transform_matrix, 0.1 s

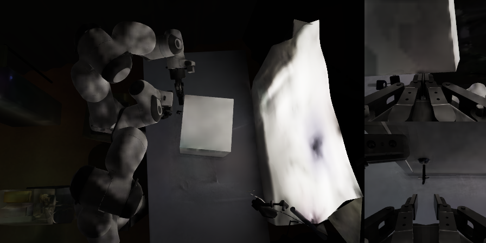R 287 244 151, 34 -4 -94, -12 -99 0, 25. L 349 273 203, 9 -94 -32, -15 -33 93, 1. Camera 345 -128 1499, 0 23 -97, 100 -4 0
right matrix: 0.932 -0.118 0.342 0.287 -0.111 -0.993 -0.040 0.244 0.344 0.000 -0.939 0.151; gripper: 0.025
left matrix: 0.985 -0.150 0.088 0.349 0.034 -0.333 -0.942 0.273 0.170 0.931 -0.323 0.203; gripper: 0.001

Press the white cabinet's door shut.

right matrix: 0.932 -0.119 0.342 0.291 -0.112 -0.993 -0.040 0.245 0.344 0.000 -0.939 0.149
left matrix: 0.986 -0.154 0.069 0.344 0.014 -0.330 -0.944 0.277 0.169 0.931 -0.323 0.136; gripper: 0.000
